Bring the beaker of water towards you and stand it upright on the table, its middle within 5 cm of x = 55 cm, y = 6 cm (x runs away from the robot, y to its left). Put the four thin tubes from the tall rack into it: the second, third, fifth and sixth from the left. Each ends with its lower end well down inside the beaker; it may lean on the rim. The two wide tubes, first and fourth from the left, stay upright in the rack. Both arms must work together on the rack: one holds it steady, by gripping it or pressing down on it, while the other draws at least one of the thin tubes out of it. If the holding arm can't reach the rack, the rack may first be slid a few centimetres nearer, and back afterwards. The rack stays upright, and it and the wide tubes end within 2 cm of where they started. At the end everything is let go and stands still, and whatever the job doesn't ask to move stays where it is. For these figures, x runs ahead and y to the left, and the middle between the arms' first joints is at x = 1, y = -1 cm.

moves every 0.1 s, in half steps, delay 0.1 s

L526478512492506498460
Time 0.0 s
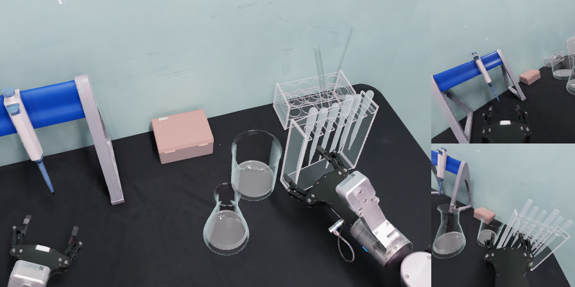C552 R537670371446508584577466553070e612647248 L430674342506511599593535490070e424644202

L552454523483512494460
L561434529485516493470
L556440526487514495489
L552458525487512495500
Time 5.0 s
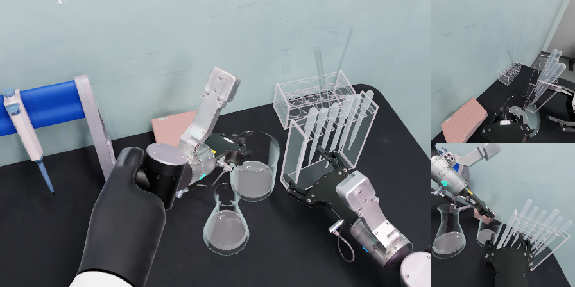C552 R537670371446508584577466553070e612647248 L510673386548554569582499443008e465617265

L490490498498500502492
L485478495
L482466496498500500492
L488462498496500497492
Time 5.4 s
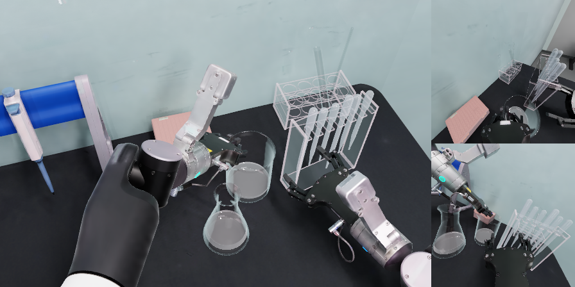C552 R537670371446508584577466553070e612647248 L508671385547556568582499443008e462618265

L496472501
L501482504e487492503
L504490503e491492502
L497492504
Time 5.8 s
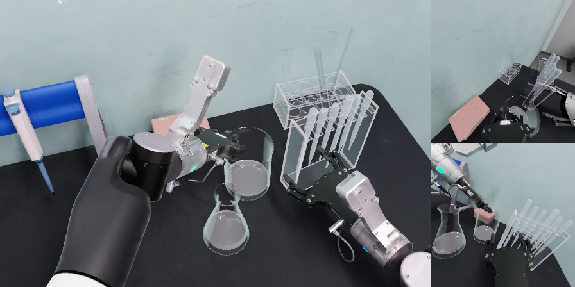C552 R537670371446508584577466553070e612647248 L507668384548557567583496444008e459618264

L499492504
L504492503
L504494503
L504496501
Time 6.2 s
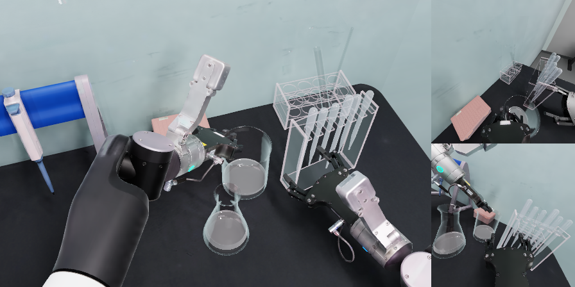C552 R537670371446508584577466553070e612647248 L506667385548557567582497444008e458617264

hold
hold
hold
hold
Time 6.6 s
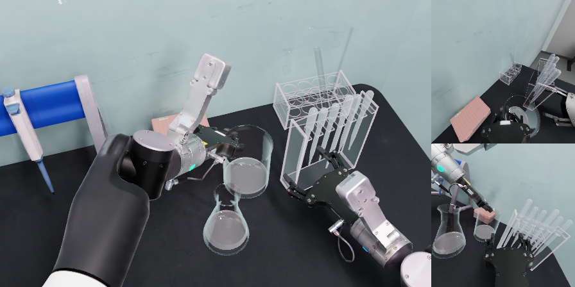C552 R537670371446508584577466553070e612647248 L506667385548556567582497443008e457617264

L469500500502498500492
L439500498502498502492
L417502497502496502492
L447502499
L453502490502496502492
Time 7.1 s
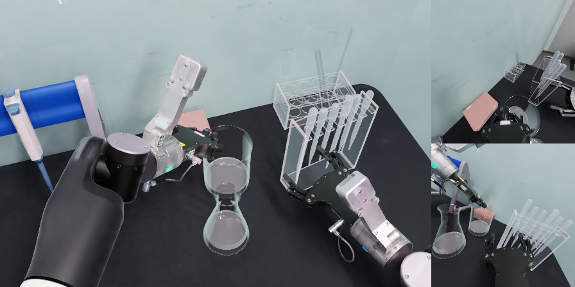C552 R537670371446508584577466553070e612647248 L494667384546556569584499445008e450619262

L444498482502494500492
L423502478500490500492
L448504485
L457500479500494500492
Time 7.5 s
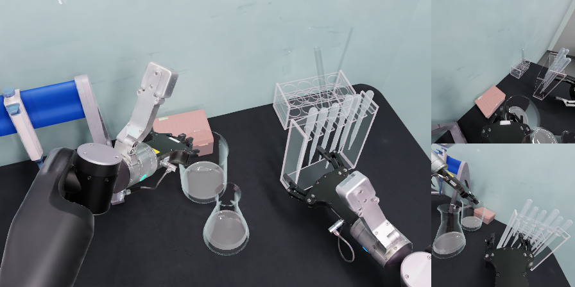C552 R537670371446508584577466553070e612647248 L484667381542556571586500449008e441623256

L450498465502492500492
L433502457500490500492
L455504470500494500492
L469500473500496500492
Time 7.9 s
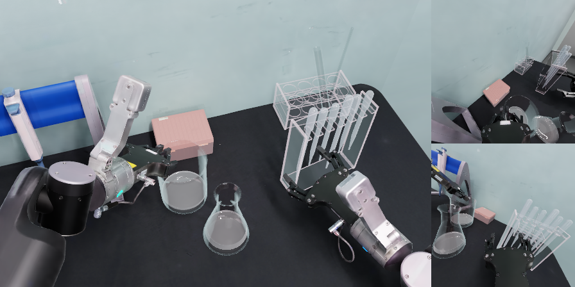C552 R537670371446508584577466553070e612647248 L475667375539556573588500453008e434627250

L469500465500494500492
L460502455500492500492
L466504450500494500492
L473504441500494500492
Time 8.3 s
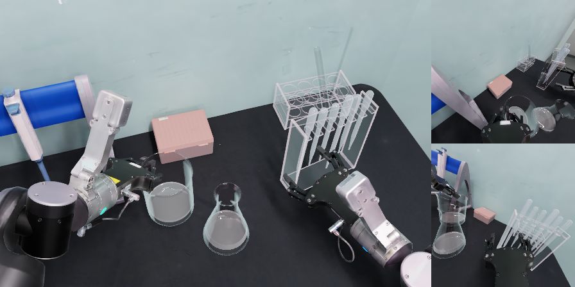C552 R537670371446508584577466553070e612647248 L468667366536556575590500457008e428631240

L476506440500494500492
L481508445500494500492
L483506456
L490502469
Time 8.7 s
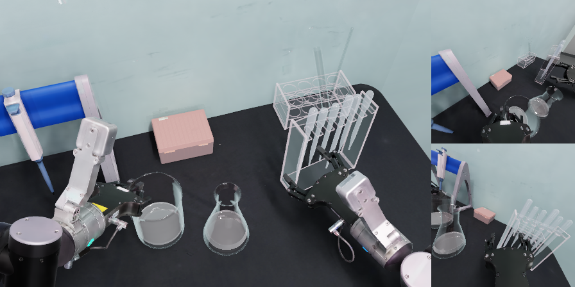C552 R537670371446508584577466553070e612647248 L465668356533556576592500460008e423634231

L490508478500498500492
L492510482
L493514484
L493510486
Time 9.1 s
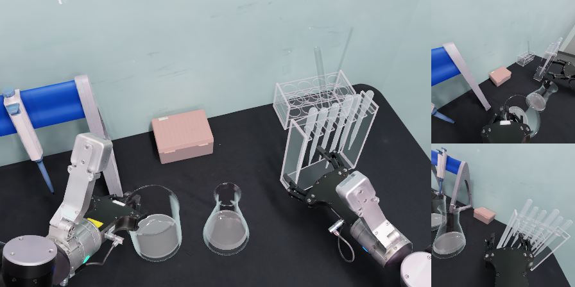C552 R537670371446508584577466553070e612647248 L464670352533556576592500460008e421635226

L494506491
L495508495
L496510497
L495514497
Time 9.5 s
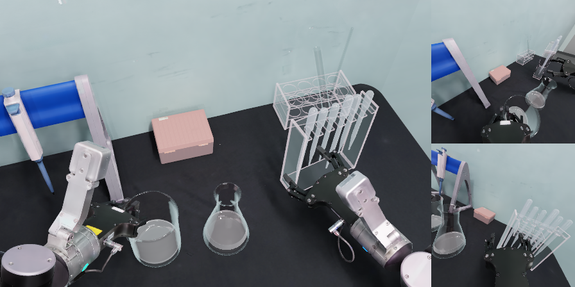C552 R537670371446508584577466553070e612647248 L464671350533556576592500460008e421636225

L495512497
L496508499500498500520
L496504499500498500520
L496502499500498500516
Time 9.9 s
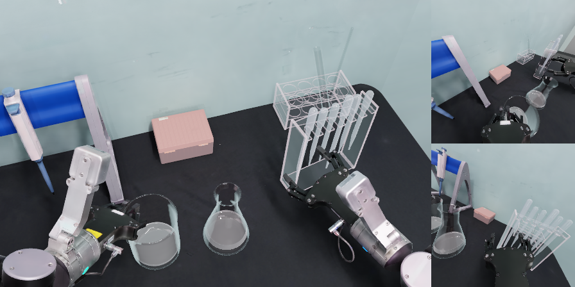C552 R537670371446508584577466553070e612647248 L463672350532556577592500461017e421636224

L498504498500500500505
L498506498
L498504500
L496504499
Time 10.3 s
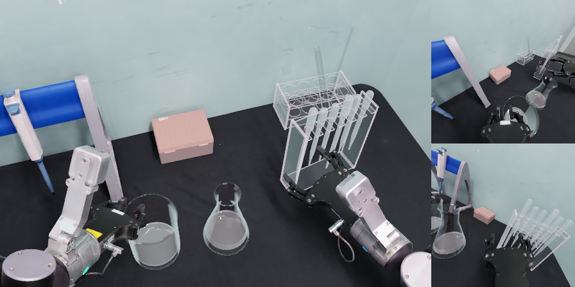C552 R537670371446508584577466553070e612646247 L463672350532555577592500461027e421636224

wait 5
R512474484489504502500 L508464502
R523448470477510503500 L513428505
R530442482481508502460 L534416515502498498472
R529456496485506503460 L547432520504496499472
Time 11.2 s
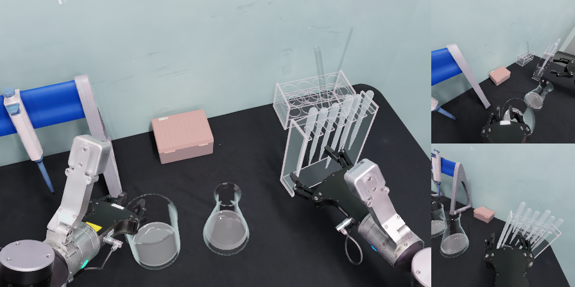C552 R540664368449516585580473553065e616645245 L464666350531557576593500462022e421636226

R534466505485506501460 L563442519502498498483
R522474503492504500477 L544458513
R523476507492504500489 L546454516502498498500
R529476510487504501500 L548454516
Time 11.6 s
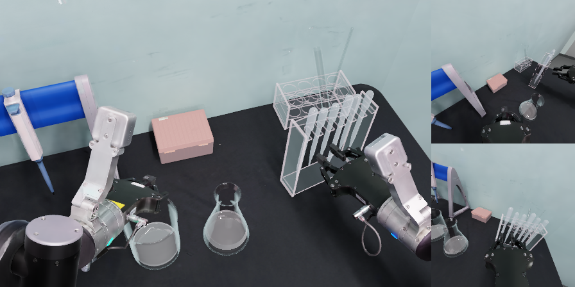C552 R546659368453525584583480553019e620642245 L473656354528557577594501465000e428637232

R530470514491504502500 L554450515503500496500
R534466515489506502500 L548458514503498496500
R540466514485506503500 L552466515502496498500e526494532
R543456519485508503500 L562470517e527490536
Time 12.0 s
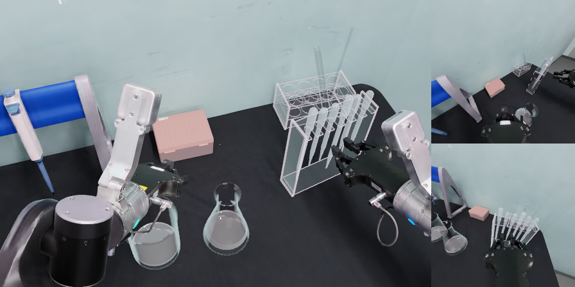C552 R553654370455533583585487551018e622640247 L484648356527556578595499467000e435638238

R545458520485508503500 L559476519502500500500
R543456521485508503500 L562486517500498498500
R545458522485508501500 L564492517
R545452528483508503500 L564498517500498500500
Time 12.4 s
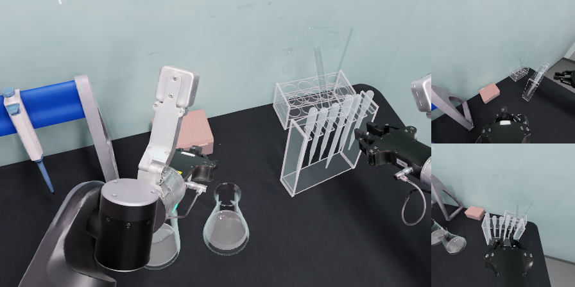C552 R561648373459542581587494548018e623637251 L493646360526555579595500469000e441637244

R548448535479510504500 L562496517e533486529
R531460527489506502500 L543496509e508484522
R515464534 L536494512502498500500
R510474539 L546496516
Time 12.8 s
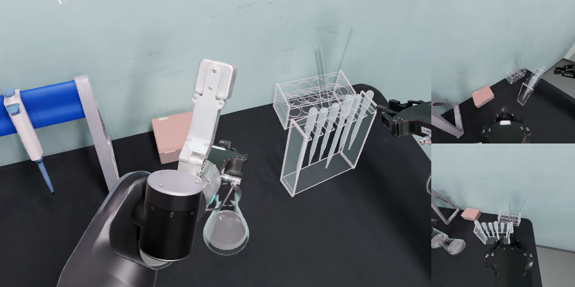C552 R568641378461550577590500545018e623633258 L503646363525555580596500470000e448635249

R508480528 L572498517500498498500e539482531
R504490511e510482510 L573496521e540474535
Re514484503 L575496522502498502500
R504500501 L554496515
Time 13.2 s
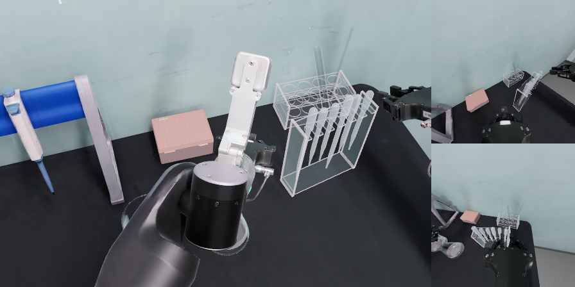C552 R569638382461550578590500545018e623630262 L516646367522555581596500474000e456632254

L556496514
L561496519500496500500e537466528
L572494517e542462531
L554492515
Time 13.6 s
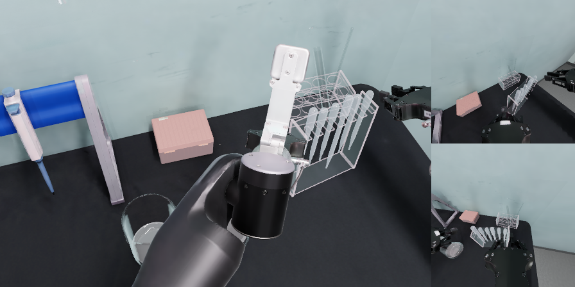C552 R569638383462550578590500544018e624629262 L528646370521555581597499475000e464627259

L540502514502498500500
Re512486500 L534510513
Re512484500 L529510510
R504500501 L512508511
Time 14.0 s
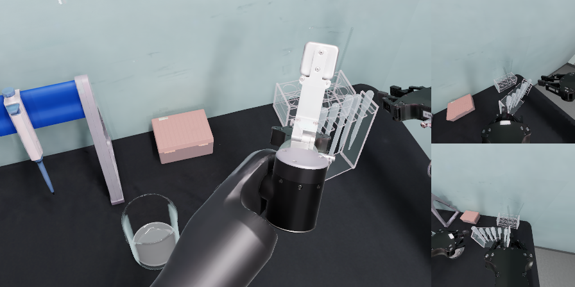C552 R569638382462550578590500545018e624628262 L535648373521555581597498476000e468622262

L505510507
L505514505
L505512503e498482510
L504508503
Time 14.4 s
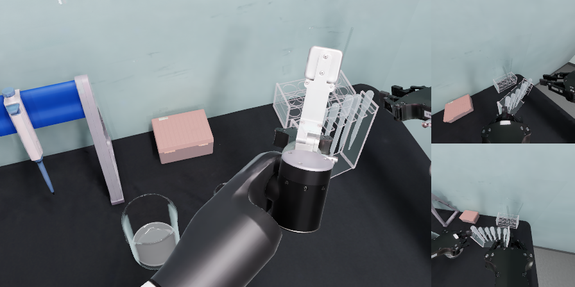C552 R569638382461550578590500545018e625627262 L536650374521554581597499476000e468618264

L502512500
Re510488500 L500516498
Re510488502 L501516496
L501514496
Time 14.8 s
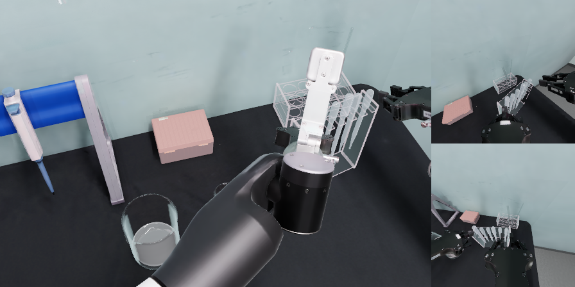C552 R569638382462550578590500544018e626626262 L537650375521553582597499476000e468617265

L501514496
L501514496
L499514496
L499514496
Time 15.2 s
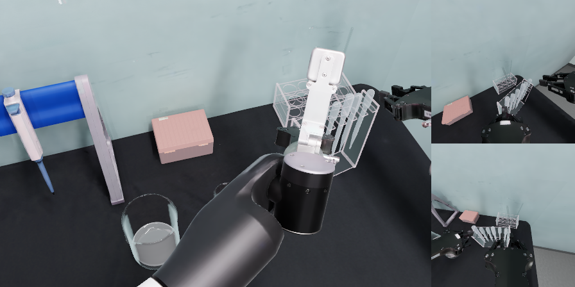C552 R569638382462550578590500545018e626626262 L537650375521553582597500476000e468617265

L499514496
L499514496
R492506521 L499514496
R484512539 L499514496
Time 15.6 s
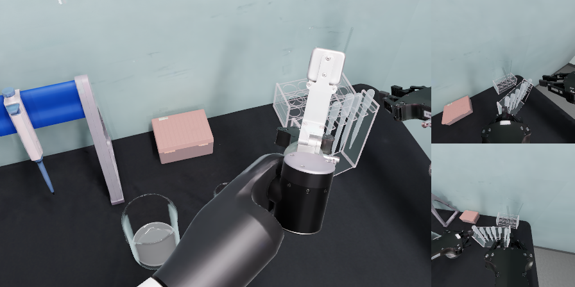C552 R569638384462550578590499544018e625626263 L537650375521553582597500476000e468617265

R478524538 L499514496
R481534531 L499514496
R486540519 L499514496
R489538512 L499514496
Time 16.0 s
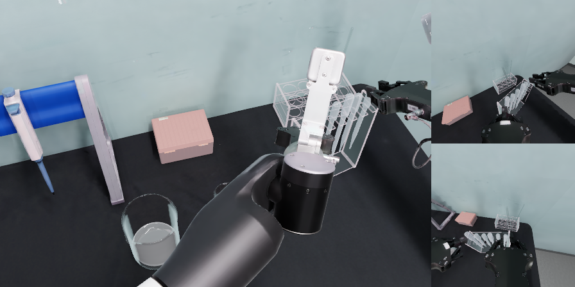C552 R566643390462550578590500544018e621626267 L537650375521553582597500476000e468617265

R493530505 L499514496
R496524501 L499514496
R496514499498500500491 L499514496
R496510497498500500491 L499514496
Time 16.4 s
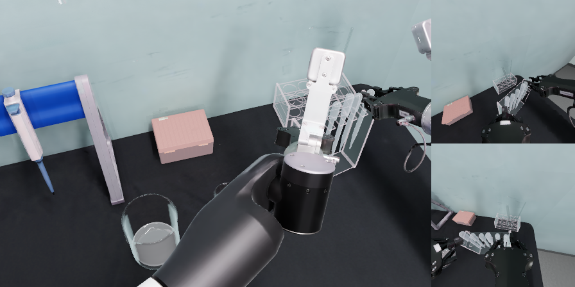C552 R565648392462550578590500544015e620627268 L537650375521553582597500476000e468617265

R496504499500498500495 L499514496
R498502500 L499514496
R500476498 L499514496
R500448498 L499514496
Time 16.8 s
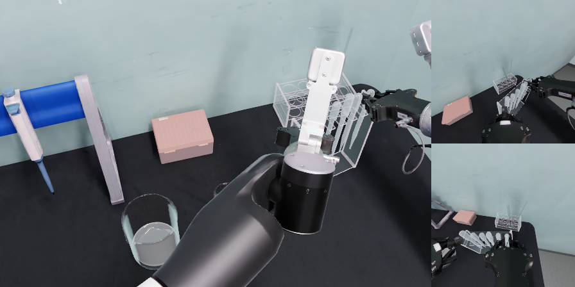C552 R565648391462551577589500545010e620627268 L537650375521553583597500476000e468617265

R500414500 L499514496
R500400500 L499514496
R506396489 L499514496
R513400478 L499514496
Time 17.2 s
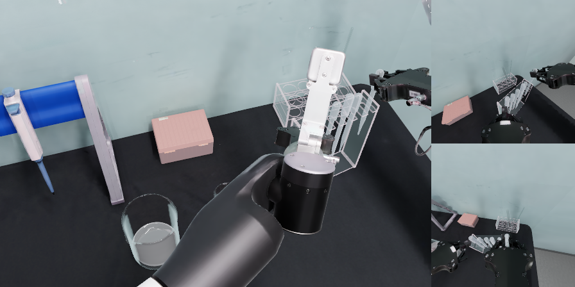C552 R565634390462551577589500545010e621624270 L537650375521553583597500476000e468617265

R522410462 L499514496
R527418450 L499514496
R517454467e532476482 L499514496
R506486491e520480490 L499514496
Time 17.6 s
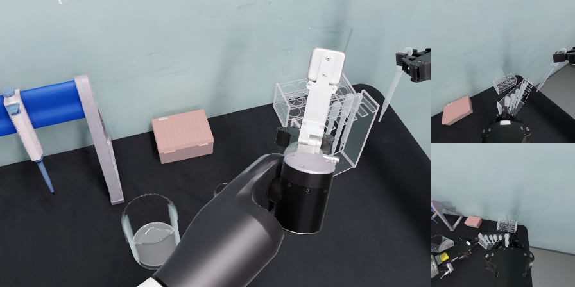C552 R569616382461550577589501545010e625620269 L537650375521553583597500476000e468617265

R502504498 L499514496
L499514496
L499514496
L499514496
L499514496
L499514496
L492488482
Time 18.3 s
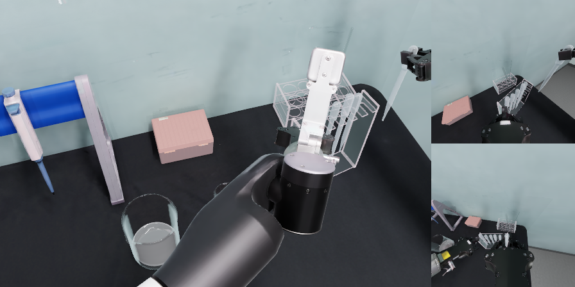C552 R570616382462550577589500545010e627618268 L537650375521553583597500476000e467618265

L484462470
L486458479
R479502494498500500500e505486505 L479460481
R455504489496498499500e500484512 L462464478e445492499
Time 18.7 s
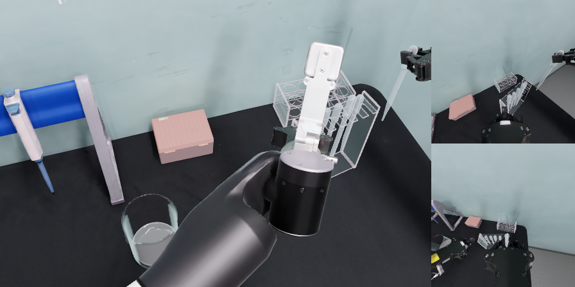C552 R569617382461550577589500545010e627618268 L534645370520554582597500476000e462618264

R446502487497494495500 L449472479e436492495
R444500486497494495500 L444478484
R434502482496494497500 L441494481
R426502481496494499500e478494526 L433500480502500498500
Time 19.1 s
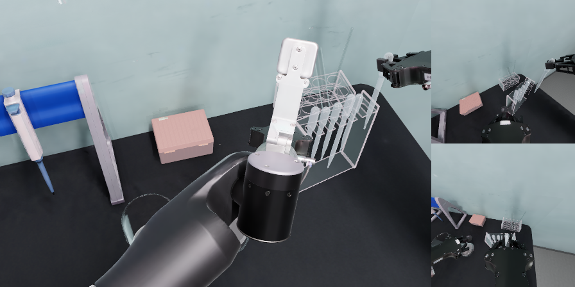C552 R557618379461554574588499547010e624617272 L522640366521554582597500476000e450618262

R423502480495492497500e480486527 L429504479
R453500488497496495500 L454502486
R455498491498496498500 L462500486500502500540
R450502487496496497500e484488519 L459500479500502500540
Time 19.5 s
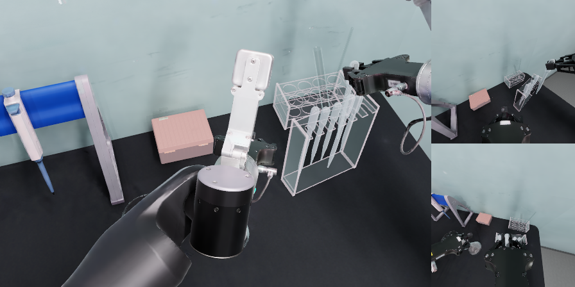C552 R547619376459557572587499550010e620616276 L512641363521553582597500476004e440620258

R432502482496494499500e481484525 L438502475502500500540
R432502484497494495500 L437502470502500498540
R424502480497492495500 L433502470500500498529
R446500487496494499500 L457500481500500500516
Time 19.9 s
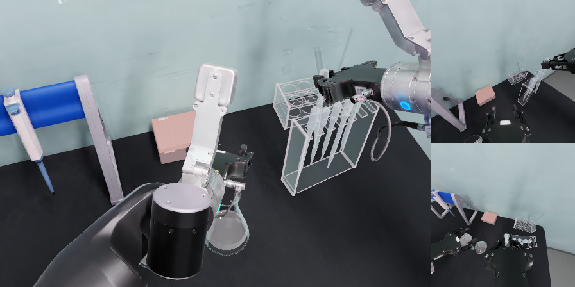C552 R533620372458560568584499554010e614614281 L499642357522553582597499475065e429621251

R450500487496496499500e488474520 L455500480
R442504486496496497500e483466525 L449500471
R434504484497494493500 L431502469
R451500490496496497500 L455500478502500498500
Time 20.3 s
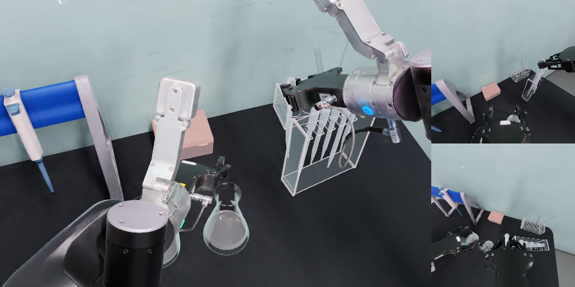C552 R523621369457563565583499556010e610612285 L490642353521553582597500475068e421620245

R448500487496494497500e477474520 L455500480
R440502485497496495500e475464523 L446502472
R428502481497494495500 L430502471
R451500488498494498500 L455500480
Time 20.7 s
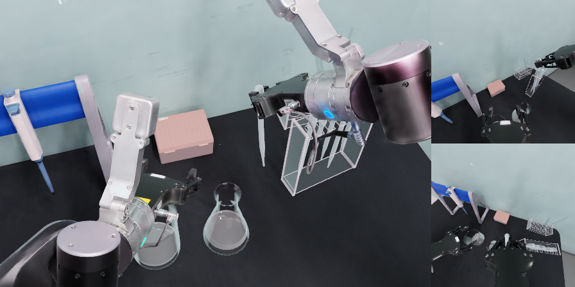C552 R510622365456566561581499559010e603607290 L478643347522552583597499475068e412618235

R451502488496496497500 L455500480502502500500
R440504485495496497500e465464521 L446498472
R423502478495492497500e456456524 L427502470e464486439
R457498493499496496500 L453500480e480494461
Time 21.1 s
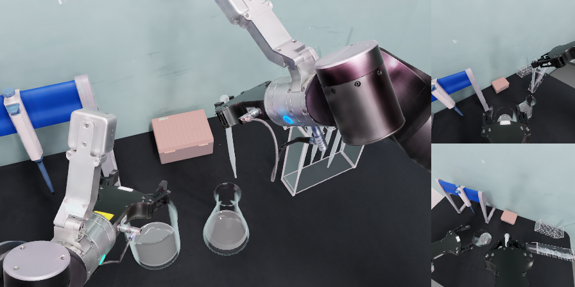C552 R500623362455569557579501562010e596604293 L469643343523551583596499474068e406615227

R451500490499496496500 L455502478
R440506485497496495500 L448500473
R423506476495492497500e446466515 L430500471
R452502486496494497500e469462510 L453500480
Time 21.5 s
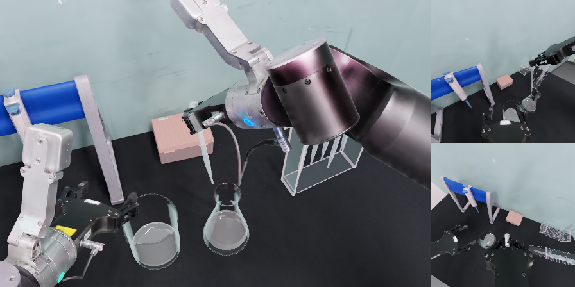C552 R488624359455571554577500564010e588601296 L458644338523551583596499473068e401612218

R457502493 L453502480
R441508488 L446500472502502498500
R425514478498498498500 L429502469
R452508486e461480502 L453502480
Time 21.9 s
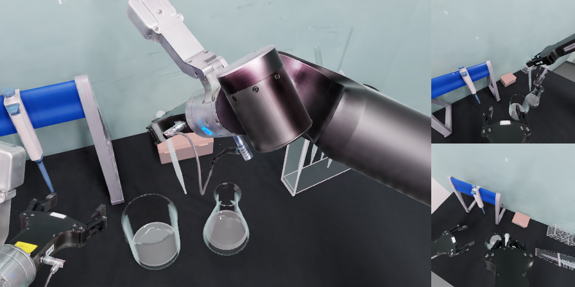C552 R477625356455572552576500565010e580597297 L448644333524550583596499473068e398606209

R459508489e469480502 L461502484
R457510493 L457500479
R448522483 L442502476
R450528483 L443502478
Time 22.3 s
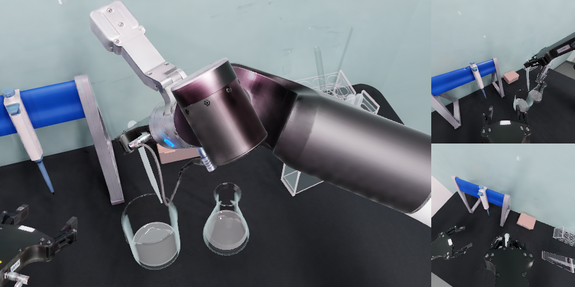C552 R467628354455572552576500566010e571595297 L438644328524550583596499473068e395601201

R466544485 L464500486
R477552483 L487500495
R493566486
R497572483
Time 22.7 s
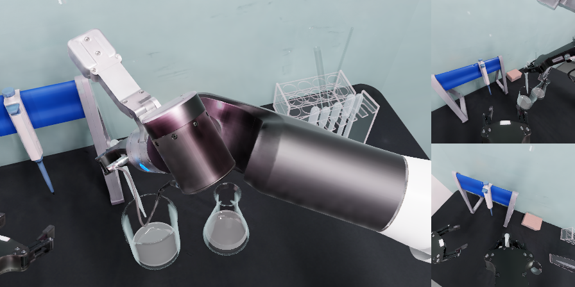C552 R462638351455572552576500565010e567599296 L433645327523550583596499473068e395598198

R503578484
R506552491
R506548491
R504546493
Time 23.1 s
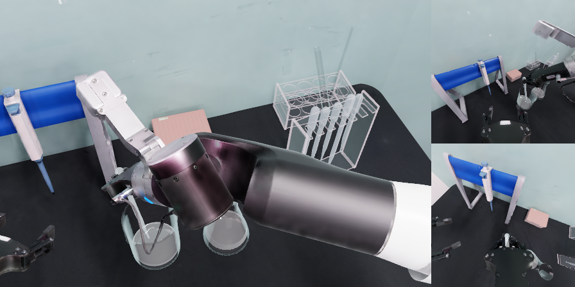C552 R462648349455573552576500566010e568604295 L433645327523550583596499473068e395598198

R506552489
R506542493
R503534495
R503526496
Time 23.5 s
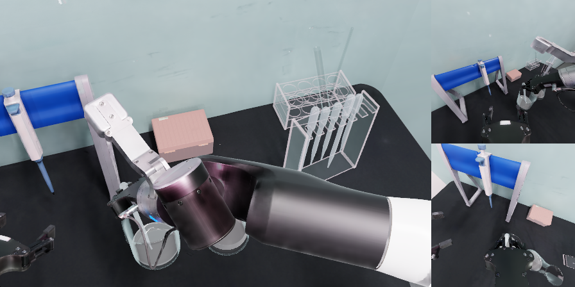C552 R463657347455573552575500566010e569608294 L433645327523550583596499473068e395598198

R502516498
R502514498
R502514498
R502516498
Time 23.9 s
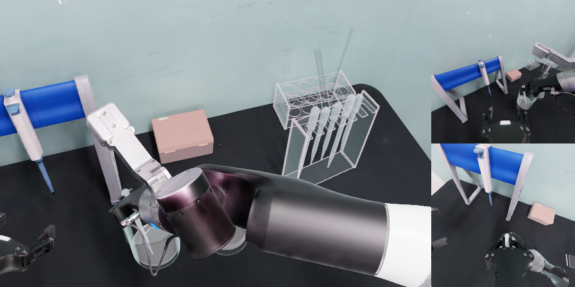C552 R463661347455573552575500566010e570610294 L433645327523550583596499473068e395598198

R502516498
R502516498
R502512498500500500507
R502506500500500500507
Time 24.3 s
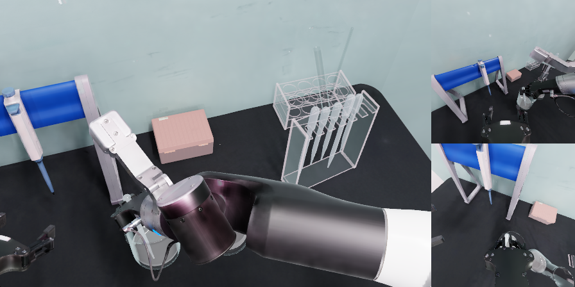C552 R463663346455573552575500566011e570611293 L433645327523550583596499473068e395598198

R502502502500500498505
hold
hold
hold
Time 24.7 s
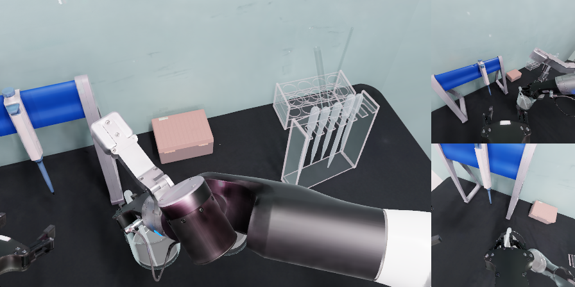C552 R463664346455573551575500566015e570611293 L433645327523550583596499473068e395598198

hold
hold
hold
R511466498
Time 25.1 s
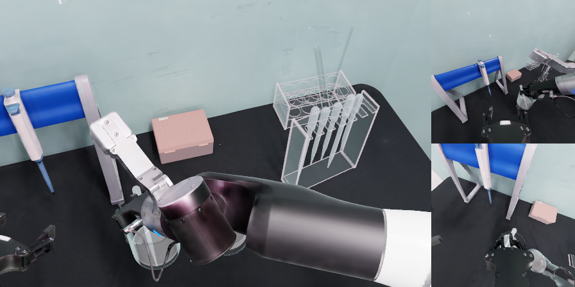C552 R463663346455573552575500566015e570610293 L433645327523550583596499473068e395598198

R520430494
R547410510505504505500
R571412523509508508500
R578426527509508508500
